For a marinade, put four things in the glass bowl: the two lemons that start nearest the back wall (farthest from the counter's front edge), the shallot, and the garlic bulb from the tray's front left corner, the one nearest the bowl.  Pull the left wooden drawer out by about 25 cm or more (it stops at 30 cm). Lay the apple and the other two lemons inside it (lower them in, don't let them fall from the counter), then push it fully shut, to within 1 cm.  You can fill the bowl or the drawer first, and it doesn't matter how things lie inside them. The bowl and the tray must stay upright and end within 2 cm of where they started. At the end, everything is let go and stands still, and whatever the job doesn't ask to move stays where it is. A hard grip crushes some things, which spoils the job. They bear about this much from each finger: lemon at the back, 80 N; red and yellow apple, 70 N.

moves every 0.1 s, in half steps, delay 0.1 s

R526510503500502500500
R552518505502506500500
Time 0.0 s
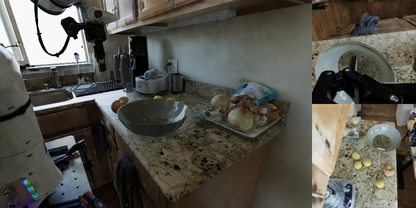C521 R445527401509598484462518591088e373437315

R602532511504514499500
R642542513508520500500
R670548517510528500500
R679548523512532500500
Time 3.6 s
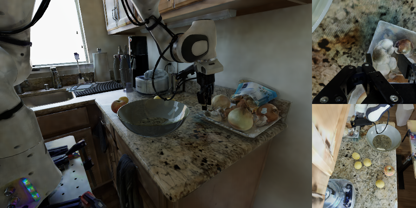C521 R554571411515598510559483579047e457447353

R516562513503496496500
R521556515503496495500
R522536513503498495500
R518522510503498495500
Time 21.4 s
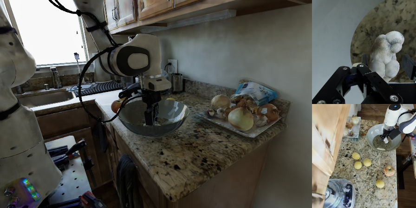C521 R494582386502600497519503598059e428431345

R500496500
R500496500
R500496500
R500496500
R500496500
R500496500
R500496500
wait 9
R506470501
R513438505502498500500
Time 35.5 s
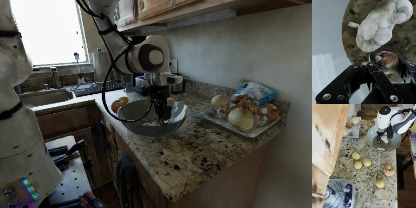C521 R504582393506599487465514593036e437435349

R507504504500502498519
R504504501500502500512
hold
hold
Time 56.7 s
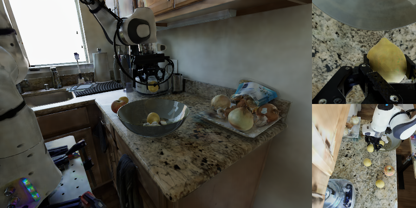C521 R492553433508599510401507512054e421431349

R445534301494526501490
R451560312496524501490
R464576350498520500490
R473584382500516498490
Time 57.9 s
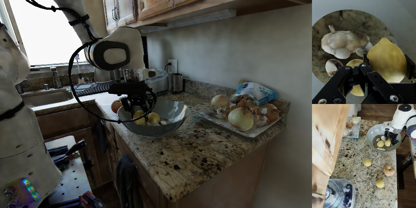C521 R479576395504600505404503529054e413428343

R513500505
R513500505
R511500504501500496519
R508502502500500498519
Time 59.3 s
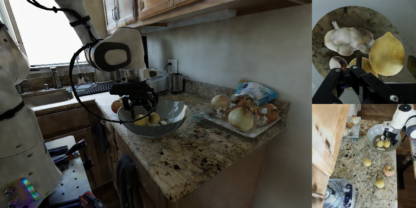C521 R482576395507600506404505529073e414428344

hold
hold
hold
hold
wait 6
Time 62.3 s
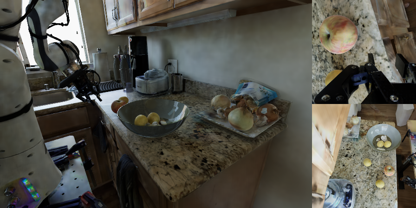C521 R410578450557582502420556481041e417442375

R382628586526450464500
R400634588526448463500
R437644585521452468500
R465650579518458471500
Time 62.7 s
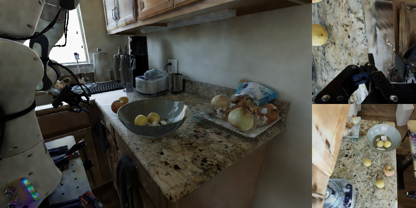C521 R395593464569565533441576473041e411457394

R492638558508472481500
R508620539502484490500
R506580520497494495500
R498546508
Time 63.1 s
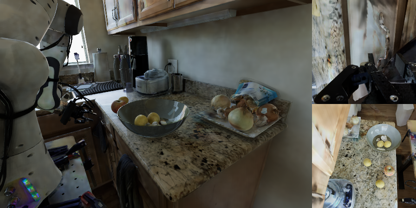C521 R397610472570556545452583471041e406472404

R488522498
R484512490494496501500
R484512487494496501500
R487512483494496501500
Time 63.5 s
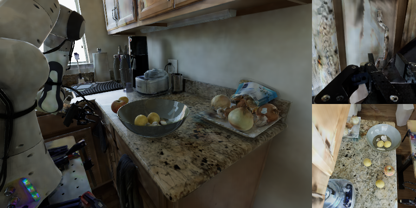C521 R397612474570556545452583472041e406475406

R489512483494498501500
R495512485494498501500
R500508488494500501500
R502504490
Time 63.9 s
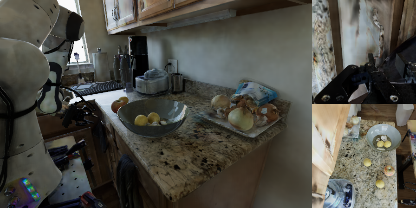C521 R395613473569556545452583471041e405476406

R503500495
R501500496
hold
hold
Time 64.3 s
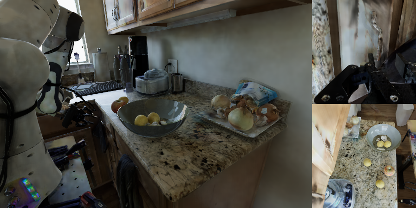C521 R395613472570557544452582469041e405476406

hold
R500496502
R502496502
R502494502
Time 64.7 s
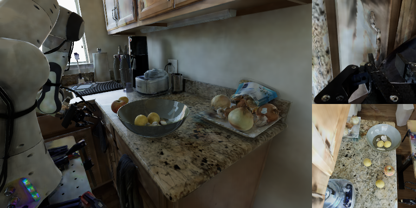C521 R395614472569557543452582469041e405476406

R502496502
hold
hold
hold
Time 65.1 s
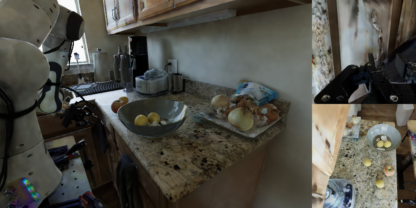C521 R396613472569557543452582469041e405475406

hold
R512508500
R525514505
R535522509
R540528514
R536532522
R534534525
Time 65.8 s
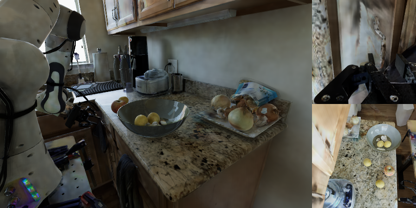C521 R402615473570558542451582469041e407476406

R525536526
R519538526
R507534524
R498528520
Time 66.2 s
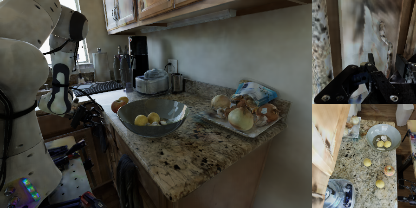C521 R406617474570558542452582469041e408477406

R492524517
R490522516
R490520516502496500460
R492520517502496500460
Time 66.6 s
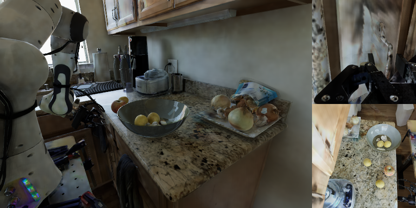C521 R407618475570558543452582469037e409478407

R493518513502498500463
R494514507502498500472
R497506504502500500481
R501498504502500500490
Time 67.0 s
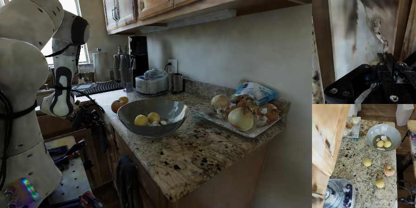C521 R406621476569558543452581468011e408480408

R501498504502500500489
R501498504502500500489
R501498504
R501498504
R499498504
R501498504
R501498504
R499498504
R501498504
R501498504
R501498504
R499498504
R501498504
R501498504
R499498504
R501498504
R499498504
R501498504
R501498504
R485498495
R470498486
R434498464
R400498442
R366498419
R342498406
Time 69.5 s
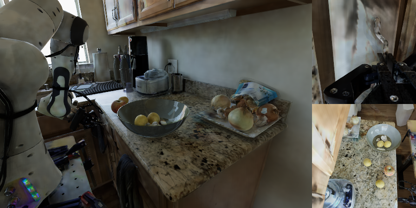C521 R401621473569558543452582468011e406480408

R335498400
R337498401
R344498406
R349498409
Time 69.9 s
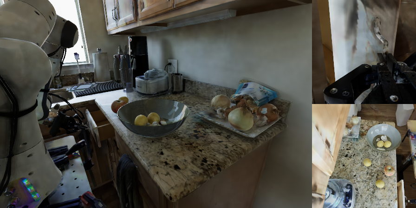C521 R378621458569558543452582468011e394482407

R355498413
R356498415
R369498422
R382498430
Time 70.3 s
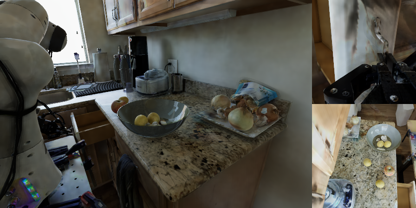C521 R361621448569558544452582467011e384484405

R405498446
R425498458
R452498474
R470498486
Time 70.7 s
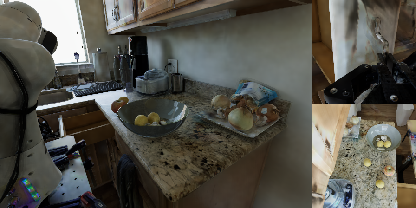C521 R347621439568558544452581467011e376487403

R483498494
R486498497
R486498497
R486498497
R486498497502504500529
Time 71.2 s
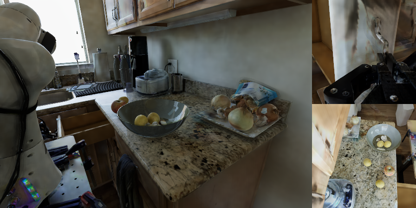C521 R347621439568558544452581467011e375488403

R486498497502504500529
R486498497502504500528
R495496493502502498519
R504494491503502496511
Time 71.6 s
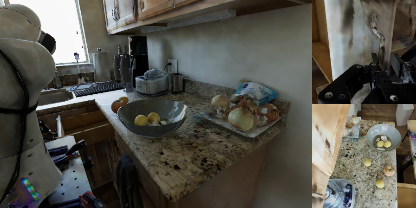C521 R344621439568559544451581468038e374489403

R510492490
R511490494
R509492496
R507494497
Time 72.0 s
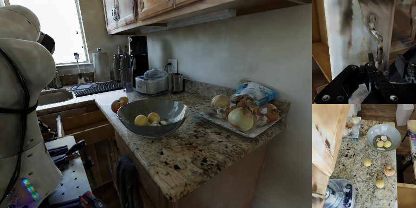C521 R345621439569557544452582469040e374489403

R505494497
R504494499
R502496498
R502496498
R502496498
R502496498
R502496500
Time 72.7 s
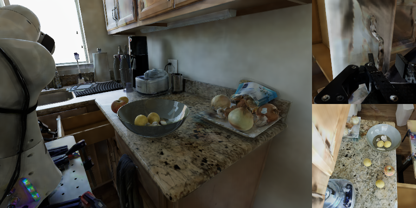C521 R345621438569557544452582469040e374489403

R502494502
R500494502
R500496502
hold
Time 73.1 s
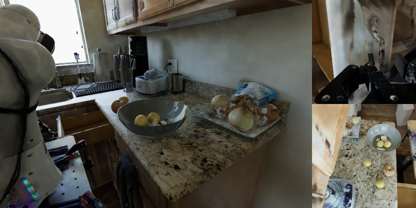C521 R345620438569557544452582469040e374489403

hold
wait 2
R490480490497500504500
R478456479494500507500
R491410474489500514500
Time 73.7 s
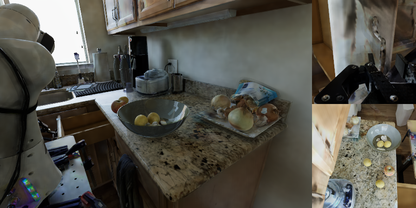C521 R345619437569557543452582469040e375485402

R510370471483498521500
R552348484478498526500
R591340496474498529500
R627352508472498529500
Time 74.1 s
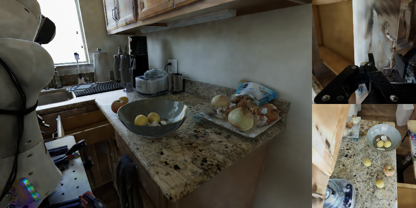C521 R345603433565566538444575466040e383472398

R647364512472500529500
R660384517472502527540
R661396521474506527540
R662410527476508528540
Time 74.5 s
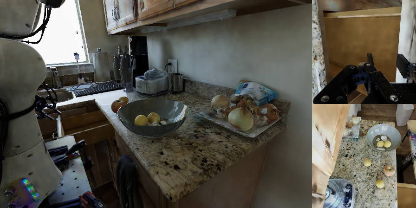C521 R365585435555580522431559459048e405448385

R661418533478510528537
R662428538482510527528
R661434540484512527520
R661442540490512529511
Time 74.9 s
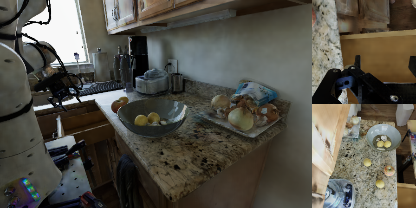C521 R394575438542591501416539462086e411434364

R661448542494514529500
R663454540501514533500
R666458537504516538500
R659466531512516541500
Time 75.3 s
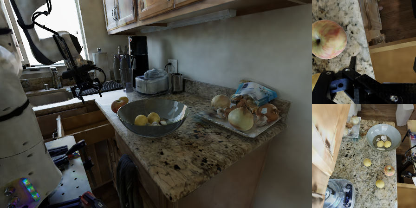C521 R419569441524597492406522473089e410431354

R652470527516516540500
R624476524517512534500
R599482523516508530500
R556484526512500519500
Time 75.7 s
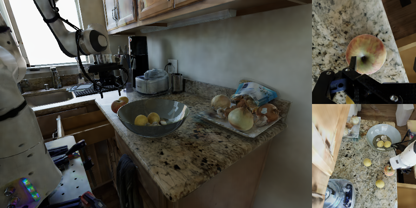C521 R441566441504600496401504488089e411430352

R525488528510494510500
R504490529507492506500
R496492530505490503500
R498492528505490503500
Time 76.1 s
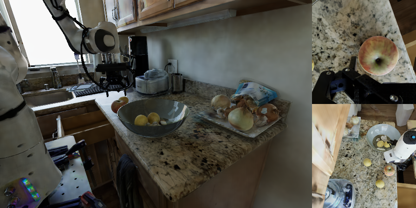C521 R444566441501600498401500490089e413430352

R498492528505490503500
R499494524504492503500
R498500518502494502500
R498504512
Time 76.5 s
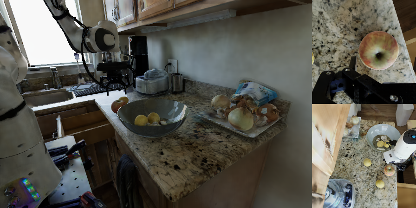C521 R444564443500600500401500486089e413430352

R499506504
R502504500
R505502497
R507500497
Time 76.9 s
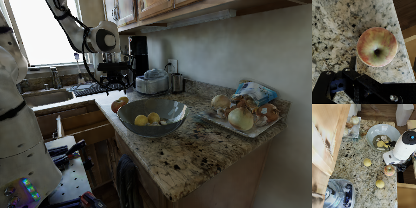C521 R444565445499600500401499485089e415430353

R505500497
R503498496
hold
hold
